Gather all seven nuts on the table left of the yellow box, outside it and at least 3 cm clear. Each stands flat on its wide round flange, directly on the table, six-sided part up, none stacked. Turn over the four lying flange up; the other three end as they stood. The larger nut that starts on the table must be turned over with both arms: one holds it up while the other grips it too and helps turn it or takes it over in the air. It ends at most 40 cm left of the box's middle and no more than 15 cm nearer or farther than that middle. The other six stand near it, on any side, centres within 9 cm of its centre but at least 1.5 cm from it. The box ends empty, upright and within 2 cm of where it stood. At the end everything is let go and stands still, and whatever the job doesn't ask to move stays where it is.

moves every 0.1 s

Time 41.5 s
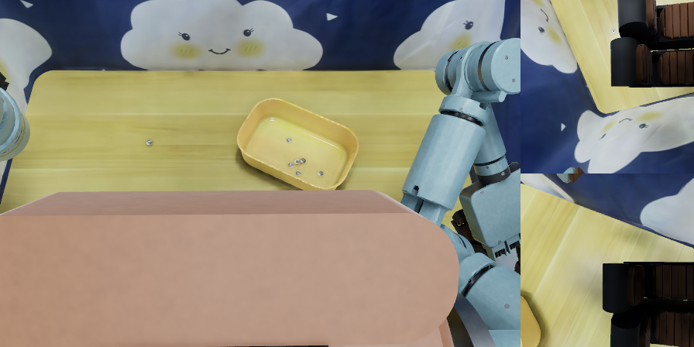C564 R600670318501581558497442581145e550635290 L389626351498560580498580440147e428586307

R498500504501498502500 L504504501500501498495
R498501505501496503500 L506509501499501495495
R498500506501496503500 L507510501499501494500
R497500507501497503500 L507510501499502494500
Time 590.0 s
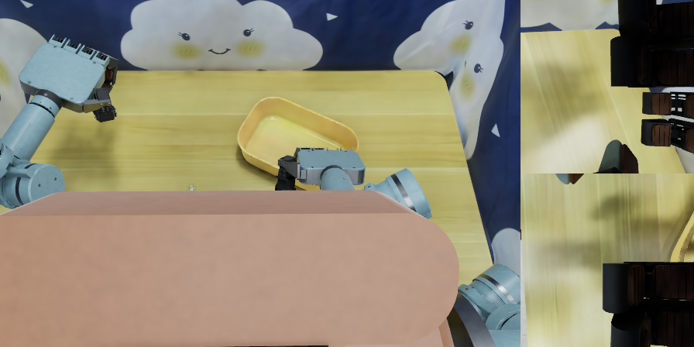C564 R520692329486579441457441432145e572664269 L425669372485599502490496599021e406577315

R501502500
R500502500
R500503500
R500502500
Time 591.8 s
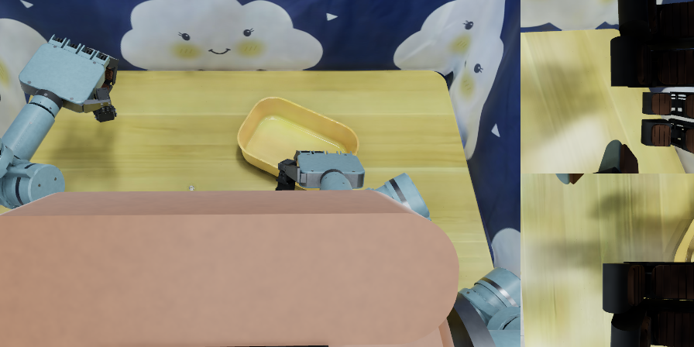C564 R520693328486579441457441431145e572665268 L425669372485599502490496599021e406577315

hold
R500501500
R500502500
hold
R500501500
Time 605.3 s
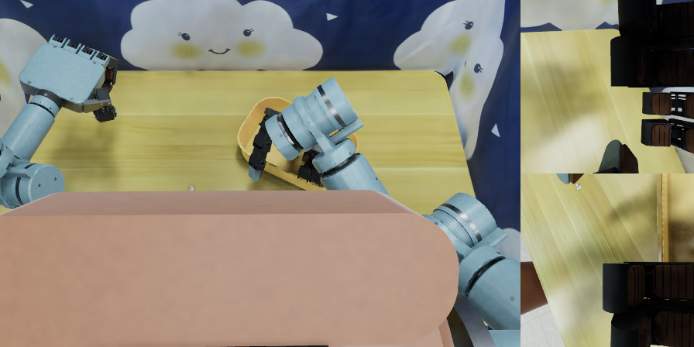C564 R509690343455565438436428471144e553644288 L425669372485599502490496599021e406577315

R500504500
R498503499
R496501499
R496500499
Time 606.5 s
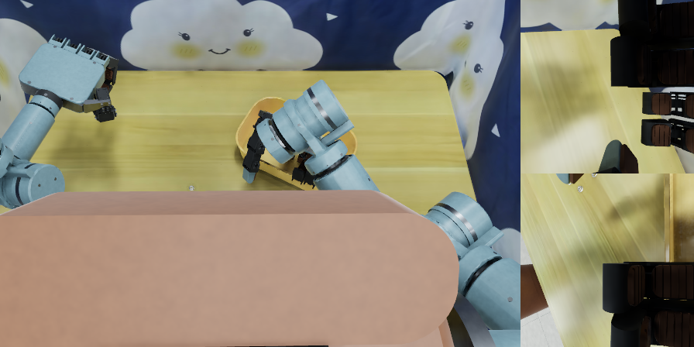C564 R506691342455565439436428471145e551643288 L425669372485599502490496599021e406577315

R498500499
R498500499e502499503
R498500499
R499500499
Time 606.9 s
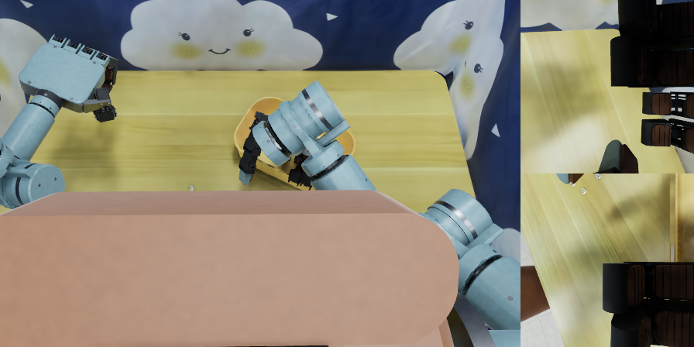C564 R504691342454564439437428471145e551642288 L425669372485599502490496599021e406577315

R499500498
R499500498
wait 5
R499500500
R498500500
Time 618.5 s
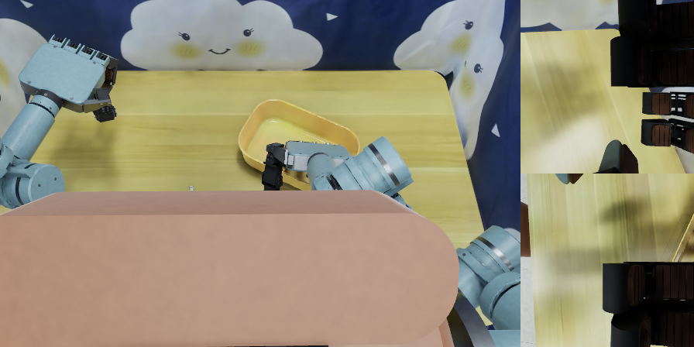C564 R514690331480573435456434439144e570659281 L425669372485599502490496599021e406577315

R501501499501498500500
R502502499501497501500
R502502499
R502502499501498500500
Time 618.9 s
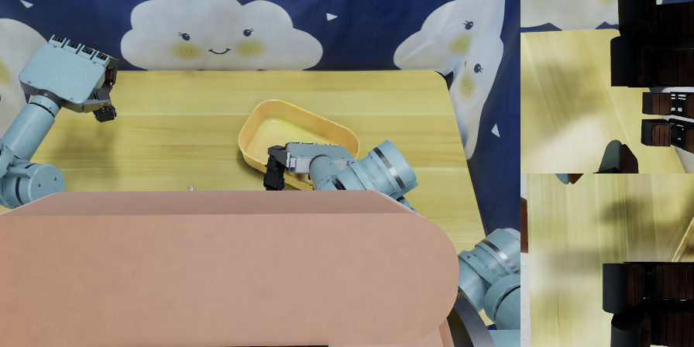C564 R514691331481574436459434437144e572660280 L425669372485599502490496599021e406577315

R501502499501497500500
R502502499501498501500
R502501499501498501500
R502502499501497500500
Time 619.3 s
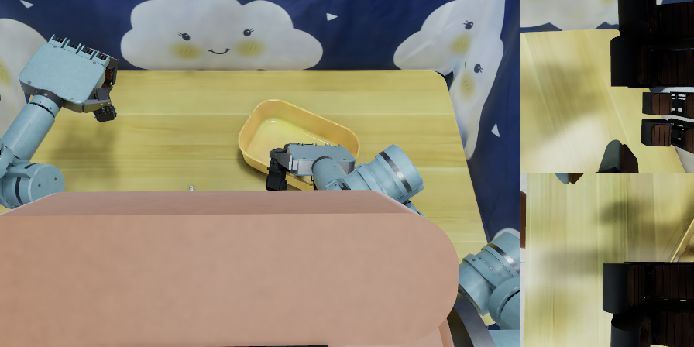C564 R515692331483575436462435434144e575661279 L425669372485599502490496599021e406577315

hold
hold
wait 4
R500500499
R500500498
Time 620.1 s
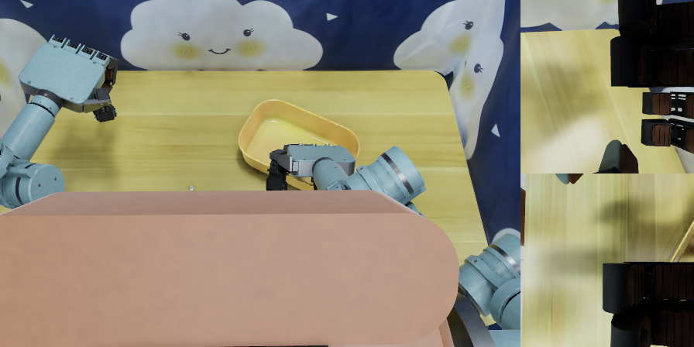C564 R515692330484575436463436433144e575662279 L425669372485599502490496599021e406577315

R500500497
R501500497
R501500498
R501500498
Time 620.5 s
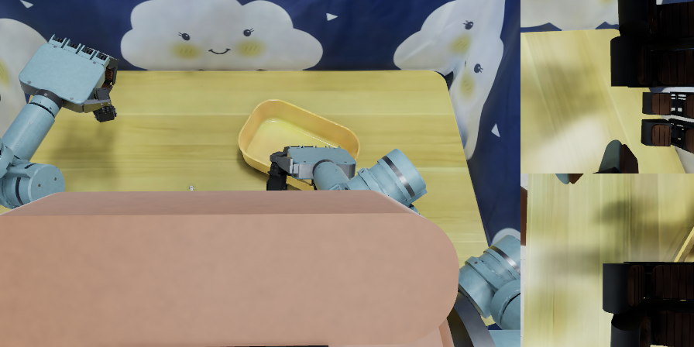C564 R515692329484575436463436433144e576662279 L425669372485599502490496599021e406577315

R501500498
R500500498
hold
R499500501
R499501502
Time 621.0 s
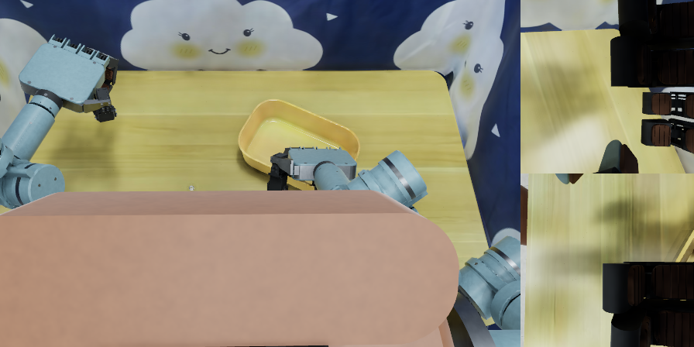C564 R515692329484575436463436433144e576662278 L425669372485599502490496599021e406577315

R499501502
hold
R500501500
hold
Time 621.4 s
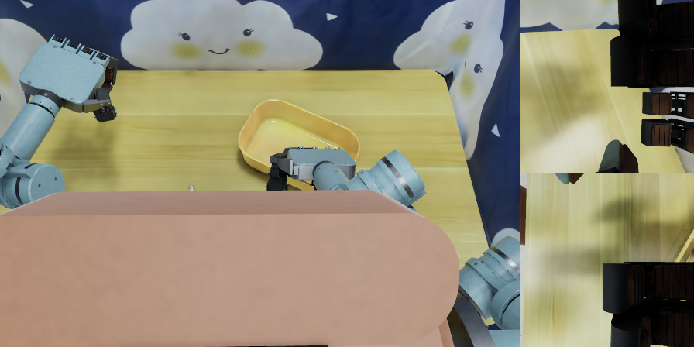C564 R515693329484575436463436433144e576662278 L425669372485599502490496599021e406577315

hold
R500501500
hold
R500501500
R500502500
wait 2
R500501500
hold
R500501500
R500502500
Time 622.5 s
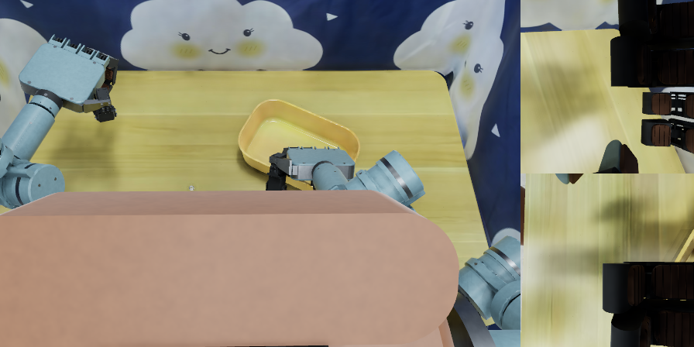C564 R515693330484576436463436433144e576662278 L425669372485599502490496599021e406577315

R500500500
R500500500
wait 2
R500500501
R500500502
R500500502
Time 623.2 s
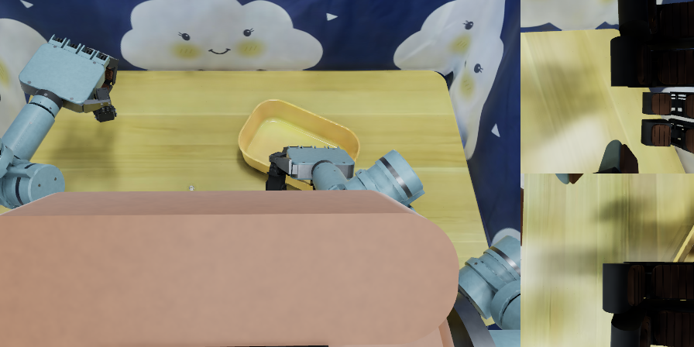C564 R515693330484576437463436433143e576662278 L425669372485599502490496599021e406577315

R500500502
R500500502
R500500503
R500500503
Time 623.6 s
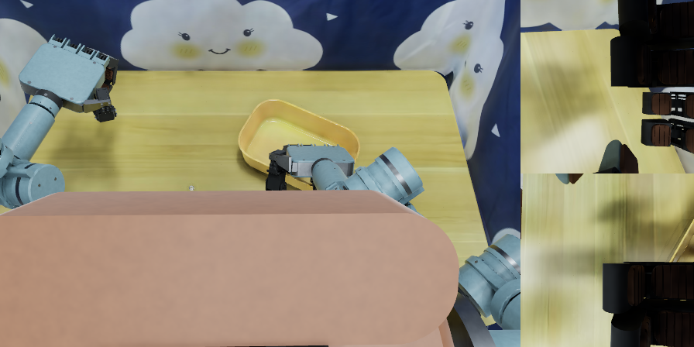C564 R515693331484576437463436433142e576662279 L425669372485599502490496599021e406577315

R500500502
R500500502
R500501503
R500500503
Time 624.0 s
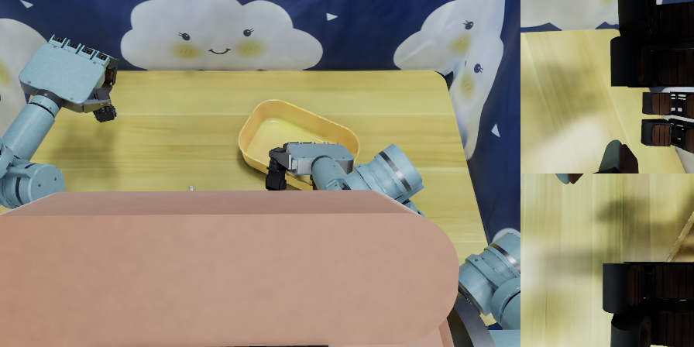C564 R515693332484576437463436433141e576661280 L425669372485599502490496599021e406577315

R500500502
R499500502
R500500502
R500500502
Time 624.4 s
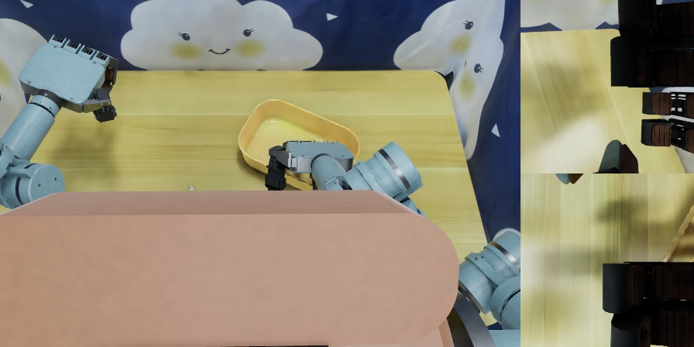C564 R515693333484576437463436433141e576661280 L425669372485599502490496599021e406577315

hold
R500500502
R500500502
R500500502
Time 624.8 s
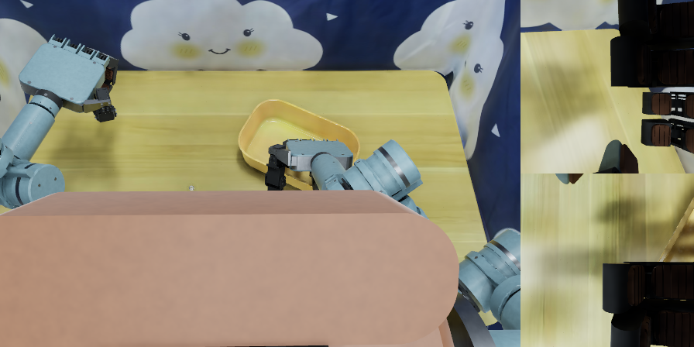C564 R514693334484576437463436433140e575661281 L425669372485599502490496599021e406577315

R499500502
R499501502
R500501503
R500500503
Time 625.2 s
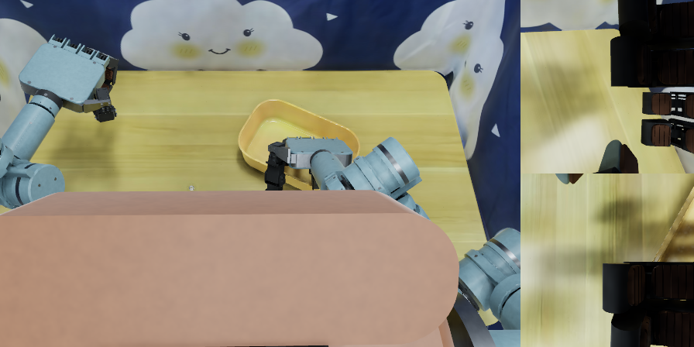C564 R514693335484576437463436433139e575661281 L425669372485599502490496599021e406577315

hold
R499500500500498498500
R498500500500497495500
R498500500500498496500
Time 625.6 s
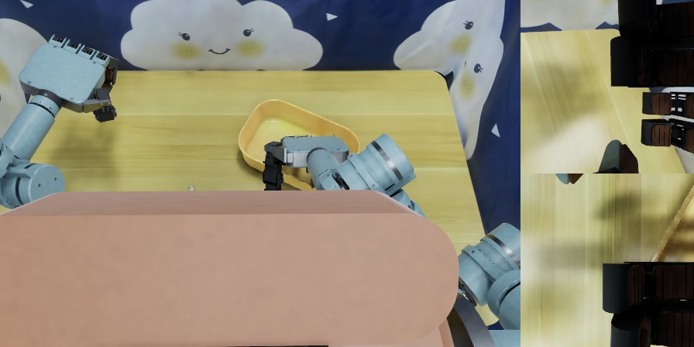C564 R514693335488576437462437432139e574660282 L425669372485599502490496599021e406577315

R498500500500497495500
R498500500500496493500
R498500500500497495500
R498499500501496494500
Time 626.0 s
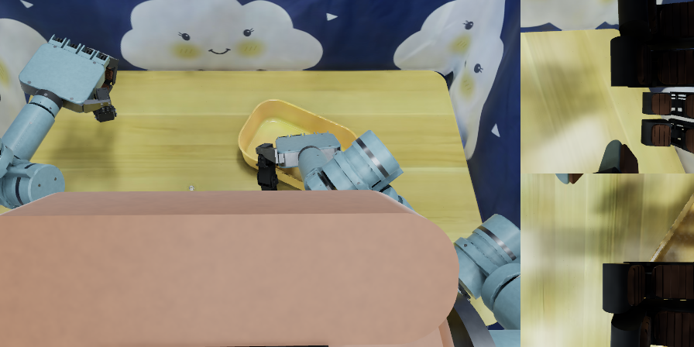C564 R513693335499577437461442429140e571657285 L425669372485599502490496599021e406577315

R498500500501495492500
R498500500500497495500
hold
hold
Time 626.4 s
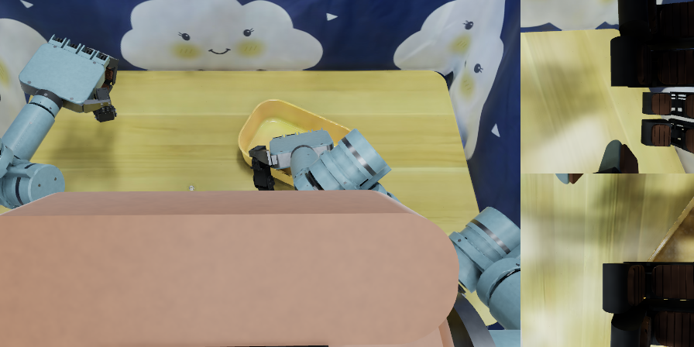C564 R513693336506578437460444427140e569656286 L425669372485599502490496599021e406577315

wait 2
R499501500501498496500
R498501500501495493500
R498500499501496494500
R498500499501497494500
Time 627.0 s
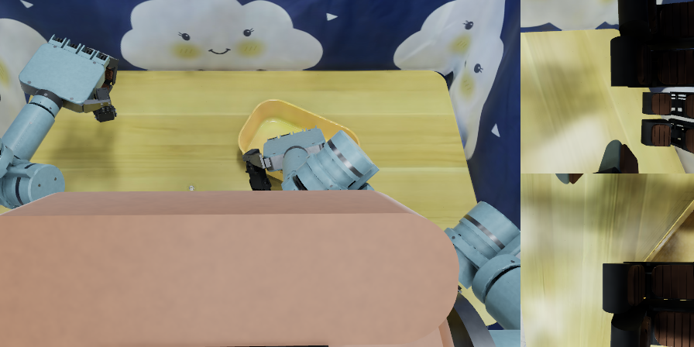C564 R512693335516578439459449424140e566654287 L425669372485599502490496599021e406577315

R498501499501495493500
R498501499501496495500
R498501499501497494500
R498501499502496493500
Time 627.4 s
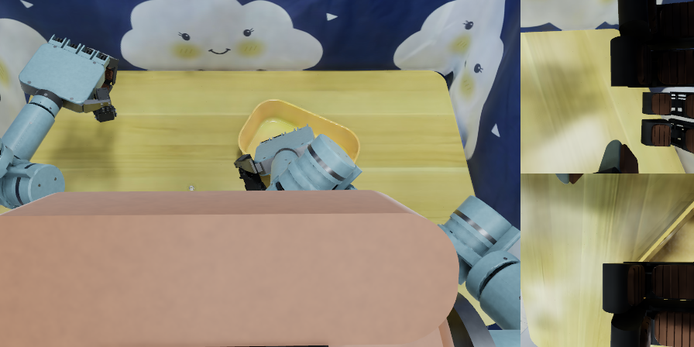C564 R512693335528577443459456421140e563652288 L425669372485599502490496599021e406577315

R498501499501496495500
R499500499500498498500
R499500500
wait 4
R499501499501498496500
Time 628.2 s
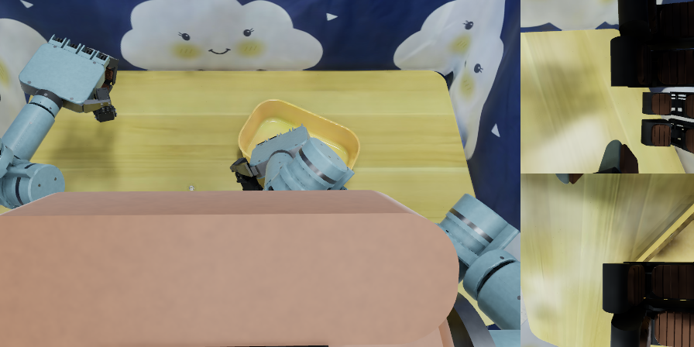C564 R511693335533576444459458419140e562652288 L425669372485599502490496599021e406577315

R499501499502496492500
R498500499501497495500
R498501498501497496500
R499501499503495493500
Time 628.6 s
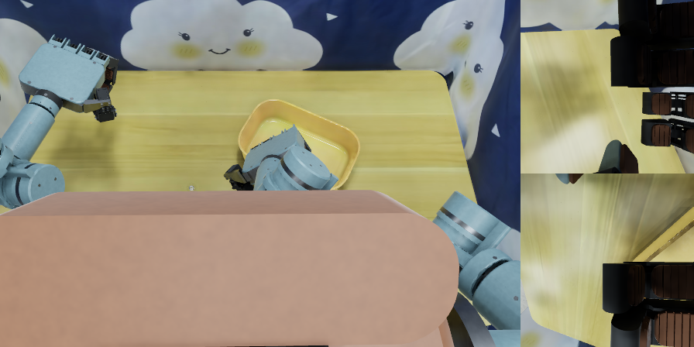C564 R511694334541575447460463416141e559650287 L425669372485599502490496599021e406577315

R499501499502496495500
R498501499502497495500
R499501499503496493500
R499501499502496495500e494503490
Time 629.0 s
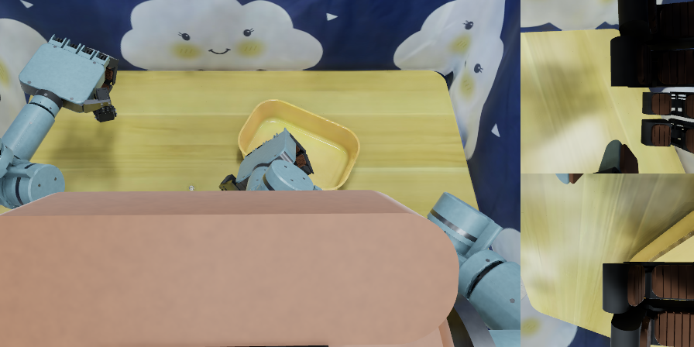C564 R511694334553572454462471412143e557650286 L425669372485599502490496599021e406577315

Re497503492
R499501498
hold
hold
hold
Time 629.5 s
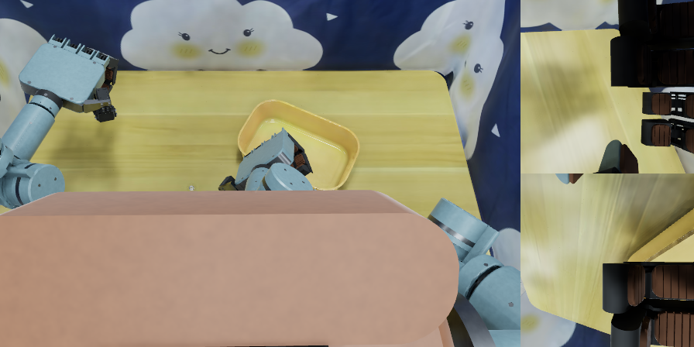C564 R511695333554571454463471412143e557651284 L425669372485599502490496599021e406577315

R502497501497504505500
R503495503495507509500
R505494504495507509500
R505494503495507509500
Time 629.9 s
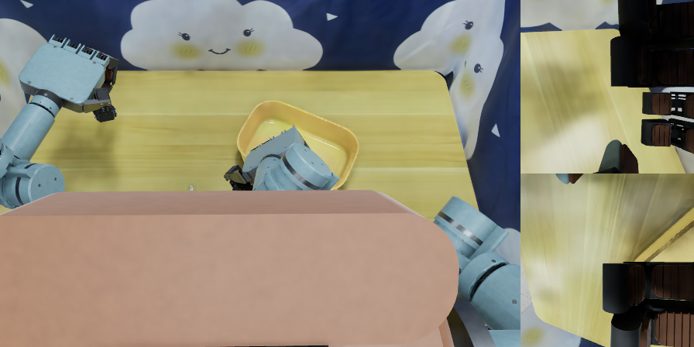C564 R511693334543573446460462417143e558651286 L425669372485599502490496599021e406577315

R505494504495508509500
R505494504495508509500
R503497502498504505500
hold
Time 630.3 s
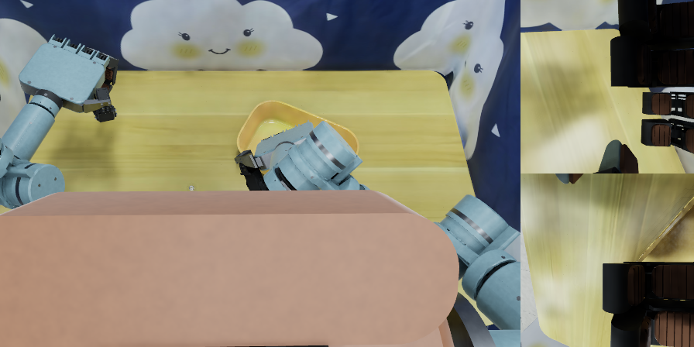C564 R513691335528573438457452423143e561651288 L425669372485599502490496599021e406577315

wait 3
R499500500
R498501499500501499500
R498501499
R497500499500501499500
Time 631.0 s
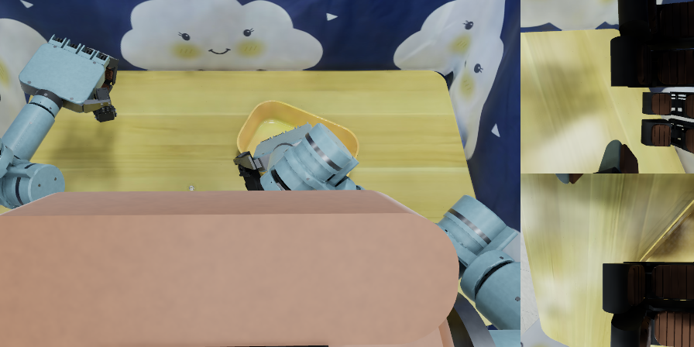C564 R513691335528573438456452424143e560651287 L425669372485599502490496599021e406577315

R498500499
R498500499501501499500
R498500499
R497500499500501499500
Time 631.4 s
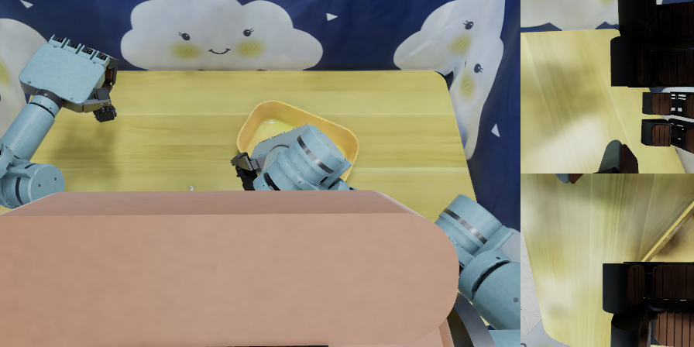C564 R512691334528573438454453424143e558650287 L425669372485599502490496599021e406577315

R498501499
R498501499501501499500
R498500499
R497500499500501499500
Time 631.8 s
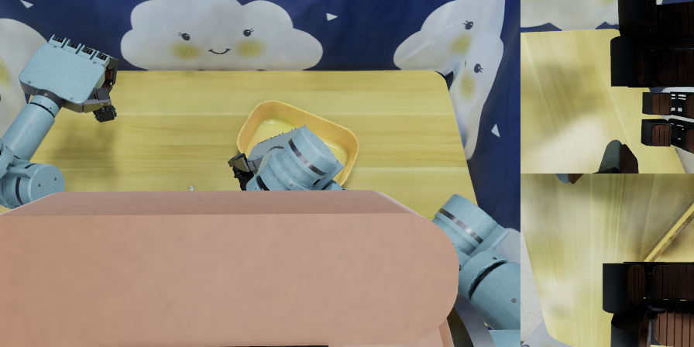C564 R511692334528573438452455425143e557649286 L425669372485599502490496599021e406577315

R497501499500502499500
R498501499
R498500499501501499500
R498500499
